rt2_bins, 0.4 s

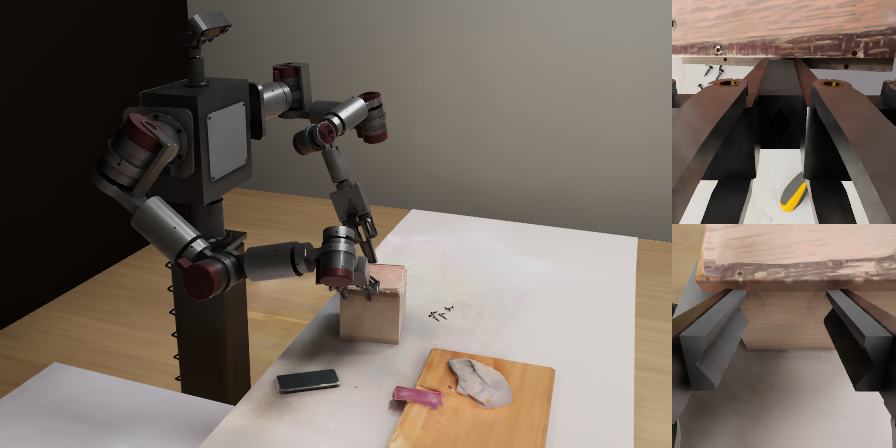R 430 -139 140, -11 70 -70, 99 16 0, 44. L 406 58 154, 41 -10 -90, -90 -16 -40, 0. Camera 933 -1681 912, -32 88 -34, 94 34 0

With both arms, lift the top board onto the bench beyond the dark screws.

0 127 129 127 128 128 128 119 128 126 127 128 128 128 255
